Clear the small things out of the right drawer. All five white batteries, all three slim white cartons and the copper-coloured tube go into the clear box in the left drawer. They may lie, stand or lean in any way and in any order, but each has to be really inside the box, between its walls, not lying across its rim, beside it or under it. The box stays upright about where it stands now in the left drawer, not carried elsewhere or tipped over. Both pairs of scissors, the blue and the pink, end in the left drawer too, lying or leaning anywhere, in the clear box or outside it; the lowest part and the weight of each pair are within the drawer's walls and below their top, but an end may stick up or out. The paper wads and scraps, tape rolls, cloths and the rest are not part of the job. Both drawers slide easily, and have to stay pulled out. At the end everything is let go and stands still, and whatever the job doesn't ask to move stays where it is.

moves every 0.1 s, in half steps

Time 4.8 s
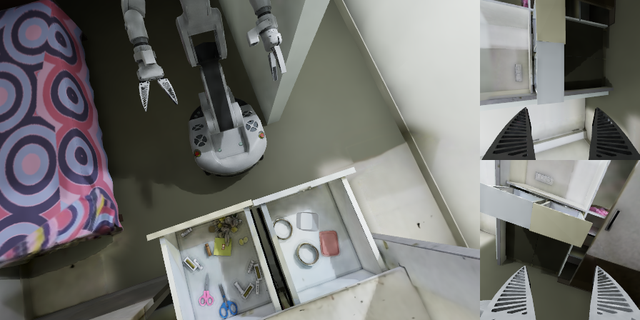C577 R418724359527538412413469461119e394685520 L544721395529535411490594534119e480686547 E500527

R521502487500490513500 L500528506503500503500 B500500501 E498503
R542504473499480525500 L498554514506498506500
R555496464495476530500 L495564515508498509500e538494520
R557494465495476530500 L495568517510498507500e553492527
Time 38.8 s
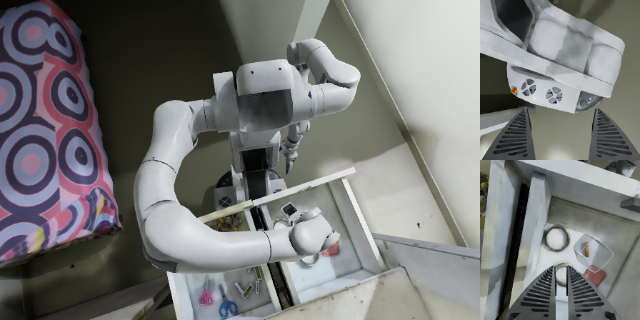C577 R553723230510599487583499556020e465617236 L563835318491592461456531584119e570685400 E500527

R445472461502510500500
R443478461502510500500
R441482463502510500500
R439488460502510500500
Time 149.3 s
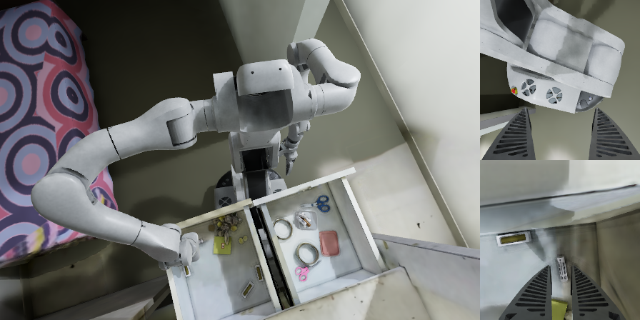C577 R455762218499600497481502598037e402632266 L563835318491592461456531584119e570685400 E500527

R497516506
R498512498
R499512496e495524503
R498512498e495526505
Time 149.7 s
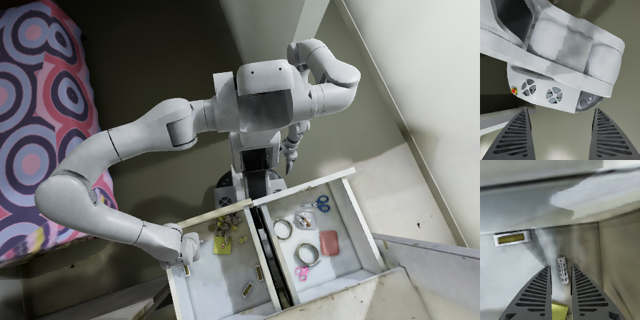C577 R455763218499600497480503598037e401634265 L563835318491592461456531584119e570685400 E500527

R495512507
R497506504
hold
hold
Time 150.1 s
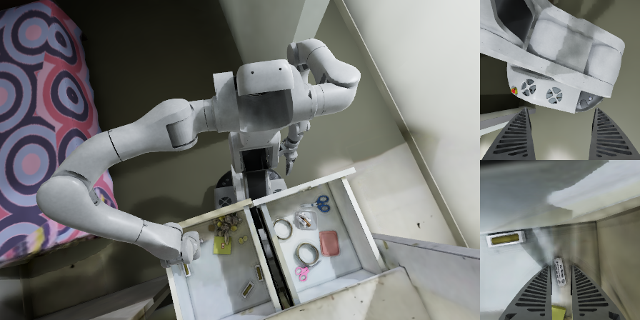C577 R455765219499600498481502598037e401636266 L563835318491592461456531584119e570685400 E500527

hold
hold
hold
hold
R500500498500500500463
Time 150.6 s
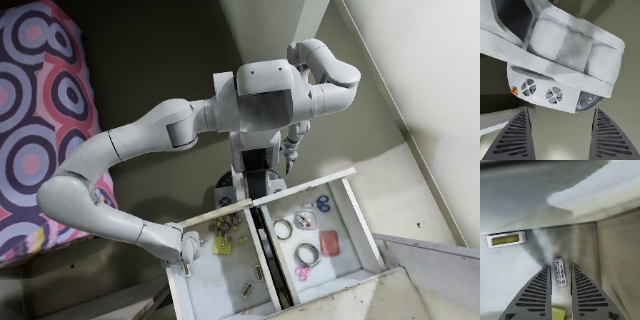C577 R455765219499600498481502598027e401636266 L563835318491592461456531584119e570685400 E500527

R500500498500498500463
R500500500500498500483
R500500502500500500492
R500500502500500500493
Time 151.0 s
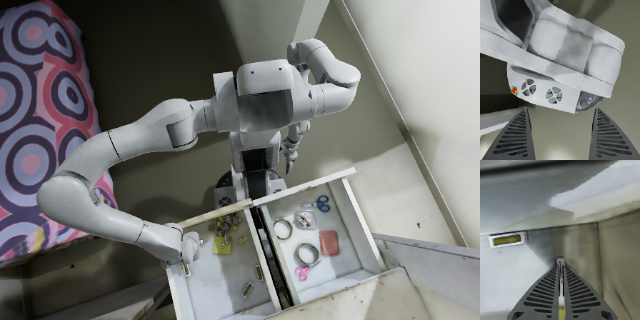C577 R455765218499600497481502598006e401636266 L563835318491592461456531584119e570685400 E500527

R500500502500500500494
R499500504500500500495
hold
R506454501
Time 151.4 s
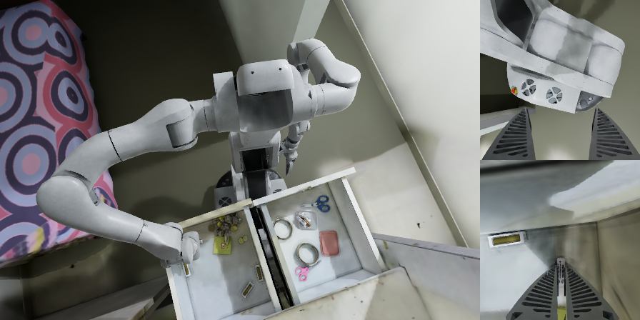C577 R455764219499600498481502598012e401635266 L563835318491592461456531584119e570685400 E500527

R514410504500504500489
R542394502498512498488
R566402508498516498488
R571412515500516498490
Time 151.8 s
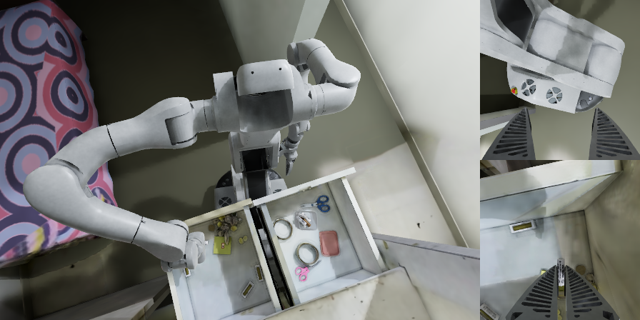C577 R465744220501600497489503599012e403629265 L563835318491592461456531584119e570685400 E500527

R568418520500514500490
R567420522502514500490
R565422522502514500490
R558434517502516500490
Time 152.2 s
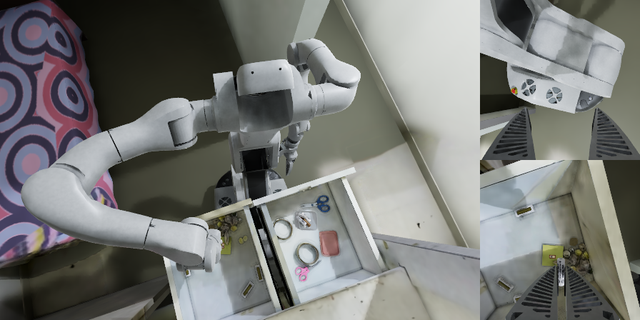C577 R480726224503600498500502600012e411622256 L563835318491592461456531584119e570685400 E500527

R552446514502516500490e551442473
R551458514502516500490e551436482
R559456501496514497490
R564468504496514497490
